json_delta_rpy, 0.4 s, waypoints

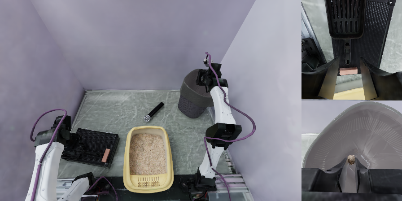R 573 -367 304, 87 -3 -50, -5 -100 -2, 17. L 173 379 186, 16 38 -91, 98 -17 10, 45. Camera -50 -2 858, 63 -4 -78, -3 -100 3

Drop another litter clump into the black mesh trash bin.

{"right": {"position": {"x": 7.7, "y": -20.4, "z": -59.1}, "rotation": {"roll": -0.3, "pitch": 8.3, "yaw": -5.1}, "grip": 0.00}, "left": {"position": {"x": -0.1, "y": -0.1, "z": -0.2}, "rotation": {"roll": 0.0, "pitch": 0.0, "yaw": -0.1}}}
